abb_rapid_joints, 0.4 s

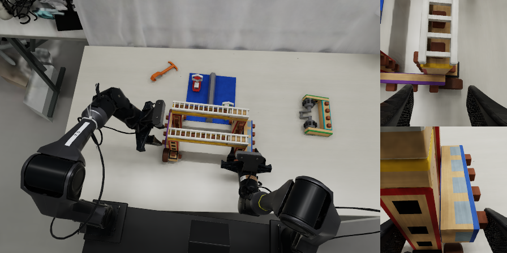R joints 66 108 -20 68 -58 -7, 266 -137 75, 87 1 -49, 2 -100 0, 74. L joints -6 92 -56 -36 63 100, 263 155 154, -4 -52 -85, -100 -2 6, 54. Camera -38 35 950, 39 3 -92, 11 -99 2
T_ROB_R: MoveAbsJ [66.1,108.1,-19.6,68.3,-57.7,-7.0], vmax, fine, tool0;
T_ROB_R: g_MoveTo 74.4;
T_ROB_L: MoveAbsJ [-6.3,92.2,-55.8,-35.9,63.4,99.9], vmax, fine, tool0;
T_ROB_L: g_MoveTo 53.8;

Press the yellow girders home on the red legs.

T_ROB_R: g_MoveTo 34.1;
T_ROB_L: MoveAbsJ [-6.3,92.6,-56.9,-36.0,63.9,100.3], vmax, fine, tool0;
T_ROB_L: g_MoveTo 54.4;
